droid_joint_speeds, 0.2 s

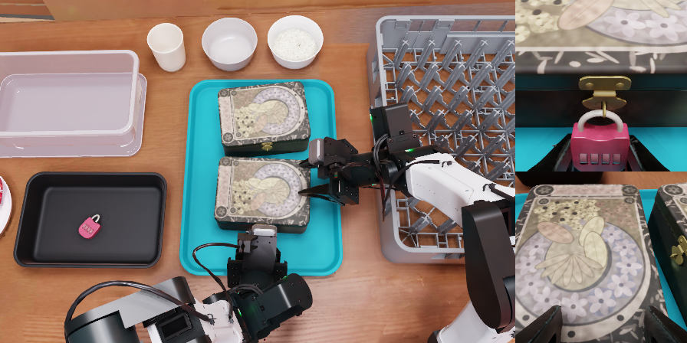R joints 12 104 53 -13 -55 -60, 324 -48 85, 8 84 -53, 100 -10 0, 50. L joints -67 101 21 27 -48 -45, 225 40 24, 84 -8 -54, -10 -100 0, 31. Camera 27 34 911, 36 1 -93, -3 -100 -2

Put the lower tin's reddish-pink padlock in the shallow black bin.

[0.00, -0.01, -0.01, 0.01, 0.00, 0.03, 0.47, 0.10, -0.31, 0.20, -0.81, 0.39, -0.14, 0.80]
